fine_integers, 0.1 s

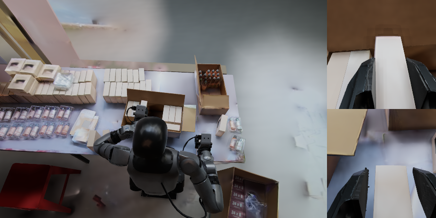R 184 -236 89, 86 1 -51, 2 -100 1, 50. L 317 101 126, 94 -2 -35, -6 -99 -9, 33. Camera -167 -37 1058, 46 2 -89, 7 -100 1
18425,-23650,8857,27246,359,15625,4971,31665,10140,12642,-25447,1488,-17682,3336

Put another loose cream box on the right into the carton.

18504,-23738,8946,27264,151,15714,696,31856,10263,10224,-25263,1893,-17511,0
